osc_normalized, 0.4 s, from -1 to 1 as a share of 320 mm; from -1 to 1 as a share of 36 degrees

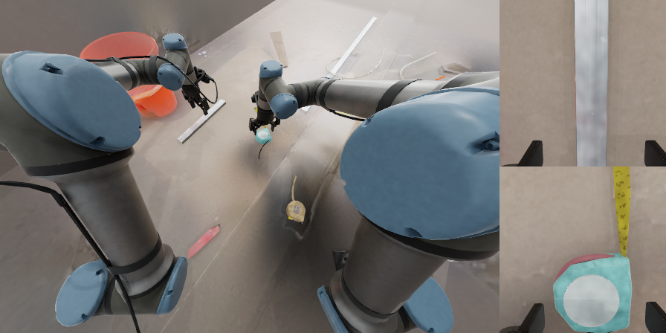R 602 -61 53, -1 0 -100, 27 -96 0, 87. L 725 282 73, 0 0 -100, -56 -83 0, 87. Camera 122 1 650, 43 1 -90, 1 -100 -1

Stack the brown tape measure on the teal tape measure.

[0.000, -0.001, 0.020, 0.000, 0.000, 0.000, -1.00, 0.000, 0.000, 0.000, 0.000, 0.000, 0.000, -0.99]
